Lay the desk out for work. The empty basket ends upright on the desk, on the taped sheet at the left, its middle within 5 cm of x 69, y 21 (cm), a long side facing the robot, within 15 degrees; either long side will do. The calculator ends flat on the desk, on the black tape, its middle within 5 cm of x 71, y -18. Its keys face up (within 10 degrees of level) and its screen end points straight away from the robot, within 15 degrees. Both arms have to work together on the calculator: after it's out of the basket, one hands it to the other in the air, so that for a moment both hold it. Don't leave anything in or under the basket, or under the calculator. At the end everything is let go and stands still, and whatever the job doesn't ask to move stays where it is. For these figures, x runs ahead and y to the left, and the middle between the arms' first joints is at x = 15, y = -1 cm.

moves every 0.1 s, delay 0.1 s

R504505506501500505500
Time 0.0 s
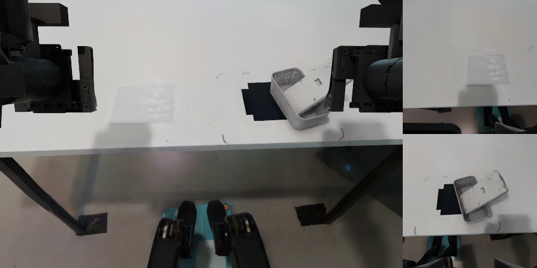C554 R568600340497570572600502502072 L444598337497568573600502503074

R508510513502499509500
R513517522503499515500
R514527527503497520500
R511537531502495524500
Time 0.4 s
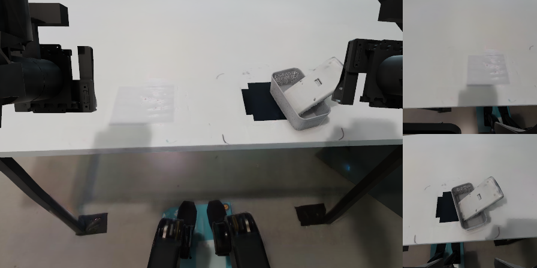C554 R573599344494565576600509500072 L444598337497568573600502503074

R508541534501493526500
R506539535502493527500
R505534535504493528500
R506532534505493529500
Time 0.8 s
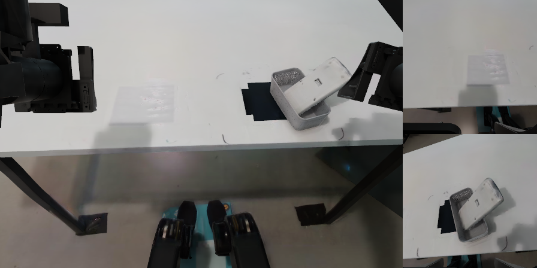C554 R580608353480560578595531501072 L444598337497568573600502503074

R507531534505493529500
R508532533505494529500
R506531529505494527500
R502524520503495522500
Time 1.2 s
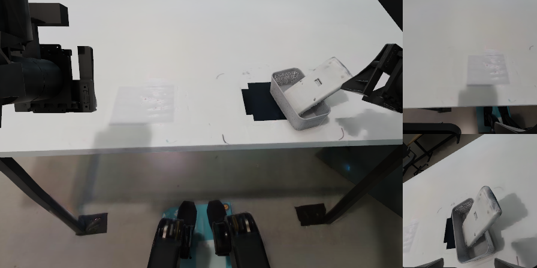C554 R586616365464547581584553506072 L444598337497568573600502503074

R501521516503495519500
R500518514502496517500
R502520513501496516500
R503522510499497515500
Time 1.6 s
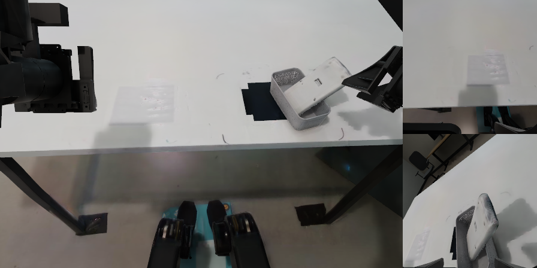C554 R589619371455536582575565512072 L444598337497568573600502503074

R502519506499498512500
R501515505499498510500
R500514505499498509500
R501518505498498509500
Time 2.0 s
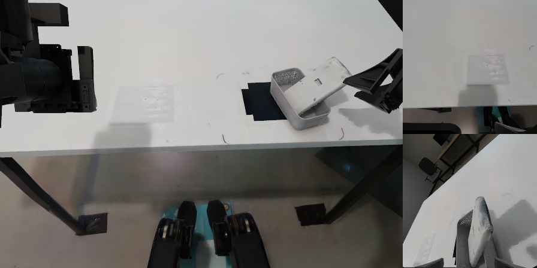C554 R590621374452530582569571514072 L444598337497568573600502503074

R502520505497498509500
R503519505497499509500
R503516504498499508500
R502513503498499506500
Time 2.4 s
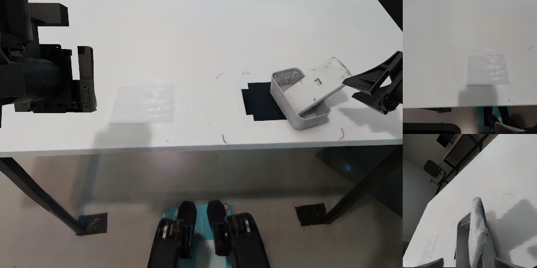C554 R591623375449528582565575515072 L444598337497568573600502503074

R501511501498499505500
R500512500497499504500
R500513500497499504500
R500513500497499504500
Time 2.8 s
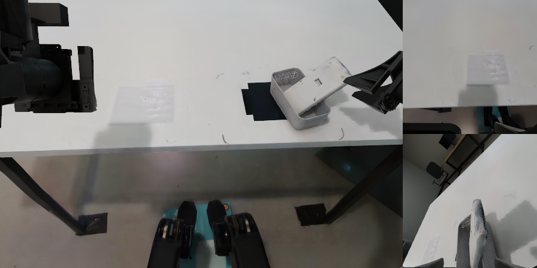C554 R591623376449526582563576516072 L444598337497568573600502503074

R500512500497499503500
R500508499498499502500
R499503499
hold
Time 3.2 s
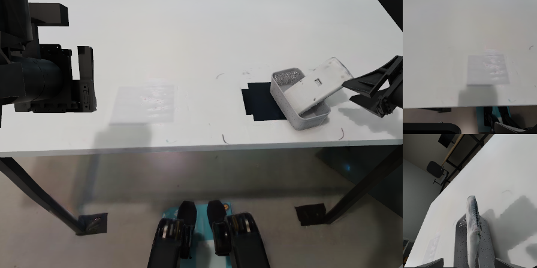C554 R591626376447526581561578514072 L444598337497568573600502503074

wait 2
R494503509
R489506518
R487509524
R484509526
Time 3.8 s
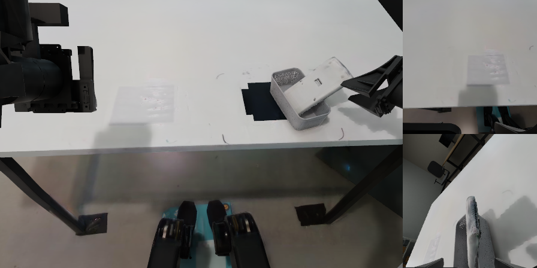C554 R590627378446526580560579515072 L444598337497568573600502503074

R486507524
R491504522501503498500
R495502519502503498500
R496502516502503498500
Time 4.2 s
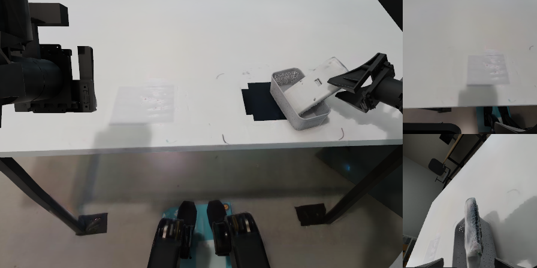C554 R585630383445526579559579515072 L444598337497568573600502503074

R496502515501503498500
R495503514501503498500
R494503514
R494503514
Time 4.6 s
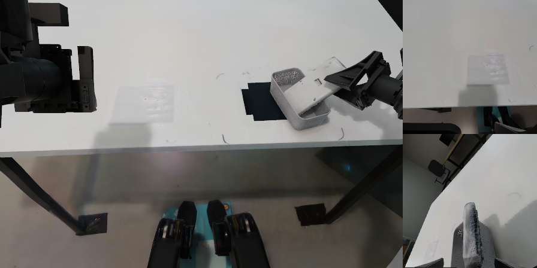C554 R584631386446526580559579515072 L444598337497568573600502503074

R496502512
R498501510
R499500507
R499500507
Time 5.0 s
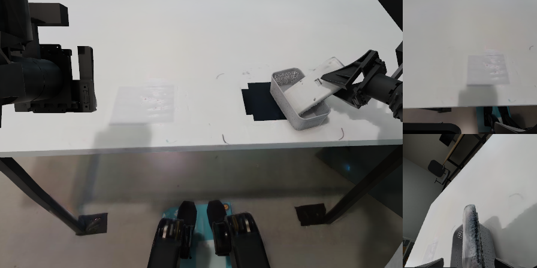C554 R583631388446525580559579515072 L444598337497568573600502503074

R499501506
R499501506
R499501505
R499501503
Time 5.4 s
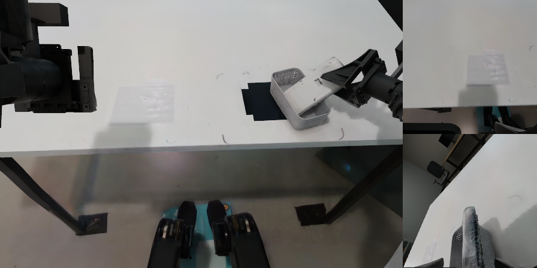C554 R583631389447526581560578515072 L444598337497568573600502503074

hold
hold
R500500500499500500460
R500500500499499501460
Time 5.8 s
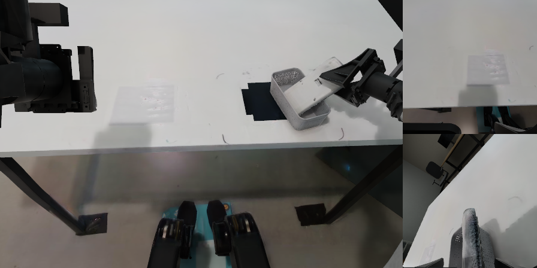C554 R583631389448526581561578514066 L444598337497568573600502503074

R500500500499499501460
R499501498499499501463
R499502497499499501480
R499502497499499501481
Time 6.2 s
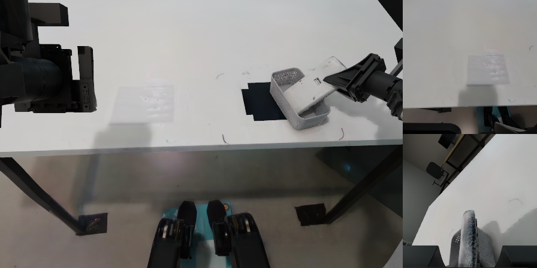C554 R583631390448525581561578515020 L444598337497568573600502503074

R499502497499499501482
R499502497499499501482
R499502497
R499502497
R499502497
R499502497
R499502497
R499502497
R499502498
R499502498
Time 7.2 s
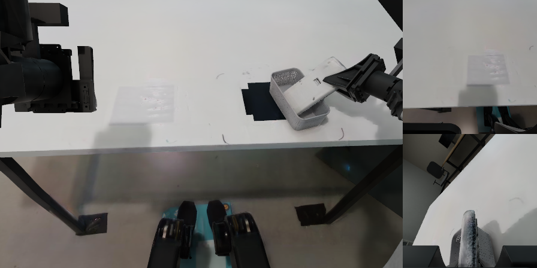C554 R583631390447525581561578515020 L444598337497568573600502503074

R500502499
R500502499
hold
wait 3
R500490500 L515503503501505500462
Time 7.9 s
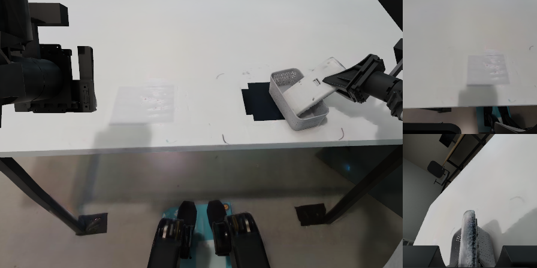C554 R583631390446525581560578515020 L444598337497568573600502503074

R500479500 L529507507502510499462
R500478500 L529507507502510499476
R501466500 L534513507501512499500
R501454500 L537517507500513499509
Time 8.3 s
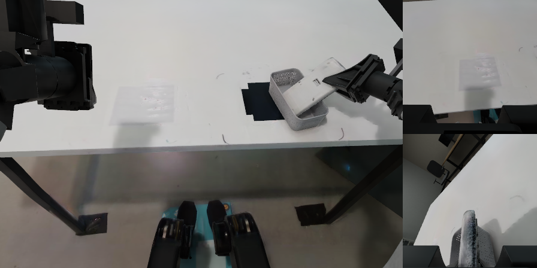C554 R583631389446526580560579514020 L451597339502565576600502495033

R501442501 L545520508500516498500
R501443502505501497490 L535518507499513499500
R501432502508501496490 L534519509500513499500
R502424502509501495490 L537522511499514499500
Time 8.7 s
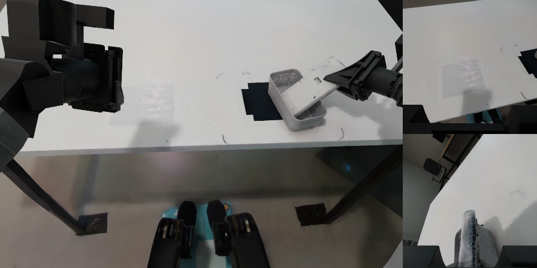C554 R582628389445531578557582508020 L462598341513562577599500483036

R503429504510501495490 L531524508498512500500
R503424503511501494490 L535527509497514500500
R502435501511501495490 L525525506497510501500
R504436498512502491490 L533525508498513500500
